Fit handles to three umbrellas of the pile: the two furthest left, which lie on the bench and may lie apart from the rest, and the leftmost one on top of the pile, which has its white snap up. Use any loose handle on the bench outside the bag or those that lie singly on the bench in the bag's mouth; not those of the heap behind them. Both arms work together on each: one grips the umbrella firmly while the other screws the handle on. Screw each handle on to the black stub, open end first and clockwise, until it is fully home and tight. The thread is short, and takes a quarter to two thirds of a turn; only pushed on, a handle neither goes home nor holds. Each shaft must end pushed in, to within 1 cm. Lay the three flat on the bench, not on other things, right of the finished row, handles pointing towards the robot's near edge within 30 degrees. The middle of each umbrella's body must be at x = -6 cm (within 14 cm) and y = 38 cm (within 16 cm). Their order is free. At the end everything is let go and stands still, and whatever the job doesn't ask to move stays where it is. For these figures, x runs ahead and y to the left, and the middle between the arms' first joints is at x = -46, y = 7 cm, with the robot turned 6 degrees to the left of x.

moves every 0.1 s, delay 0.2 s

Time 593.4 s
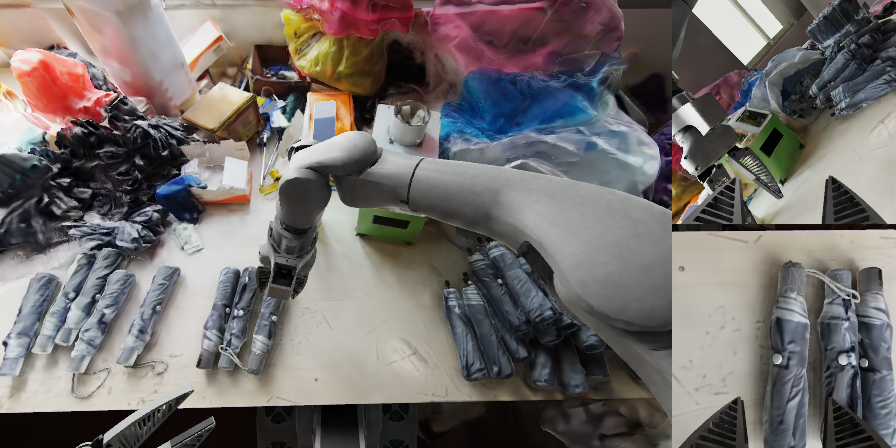C561 R471667295475595484404476512058e564569269 L452636244574520564536568436059e393568132

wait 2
R511501497500499499500
R523503493501498498500
R534505493503497496500
R537505493503498496500
R536504494503498497500
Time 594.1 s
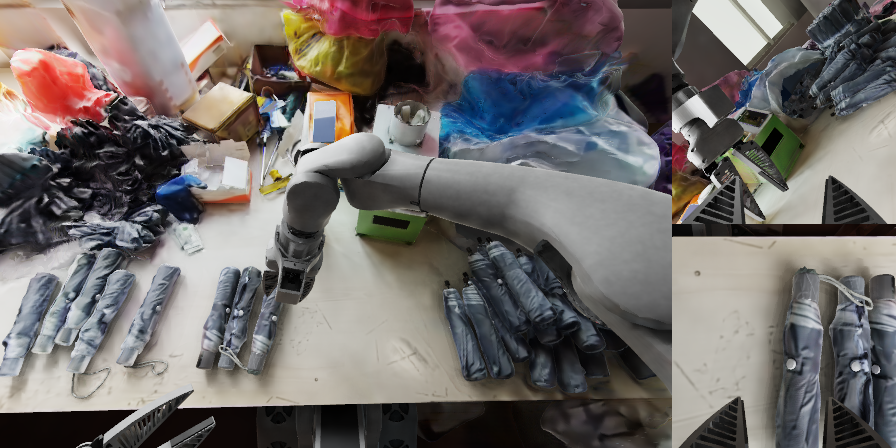C561 R478668292478596485403479508058e569566269 L452636244574520564536568436059e393568132

R536505494503498497500
R537505493504498497500
R536505493503498497500
R536504493503498497500
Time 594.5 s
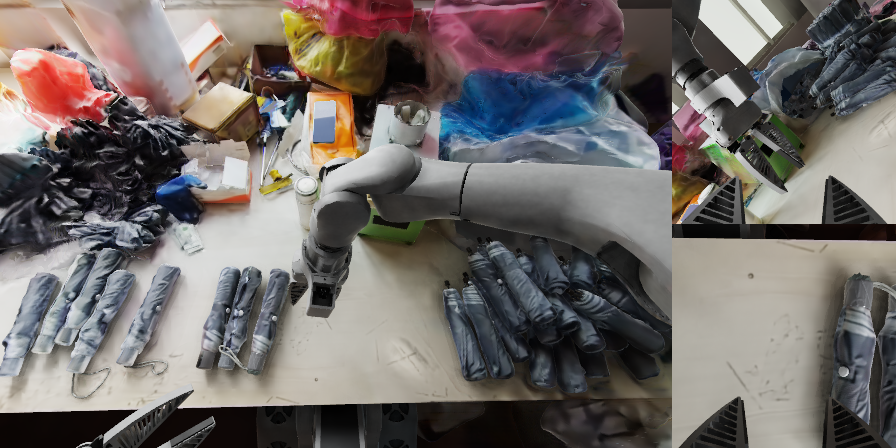C561 R492670288482598488402483504058e579561267 L452636244574520564536568436059e393568132

R536505493503498497500
R536504493503499497500e529499489
R536504493503499497500e529502488
R536505491503498497500
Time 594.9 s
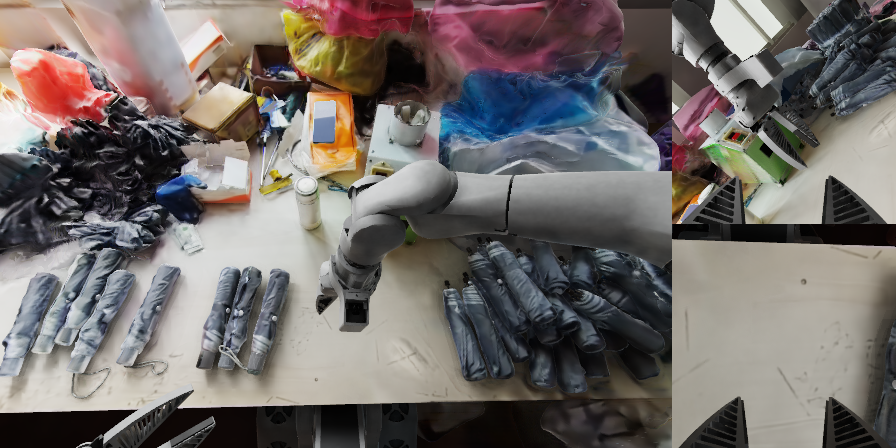C561 R506671285487599491401487500058e589557264 L452636244574520564536568436059e393568132

R537506491503498497500
R536505492503498497500
R535504492503498497500
R534504492503498497500
